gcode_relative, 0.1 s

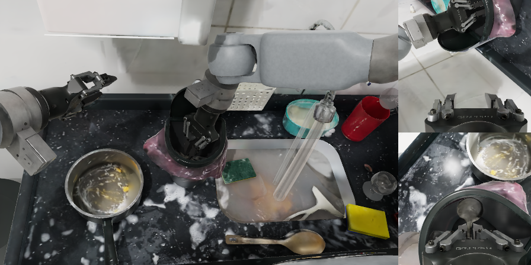R 429 78 117, -22 22 -95, 80 60 -5, 11. L 470 261 330, 69 -53 -50, -10 61 -79, 50. Camera 22 191 853, 54 -17 -83, -9 -99 14

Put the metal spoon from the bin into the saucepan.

T1 G91 G1 X-2.0 Y4.5 Z10.2 A4.1 B0.9 C0.3 S0.0
T2 G91 G1 X0.0 Y0.0 Z0.0 A0.0 B0.0 C0.0 S50.0
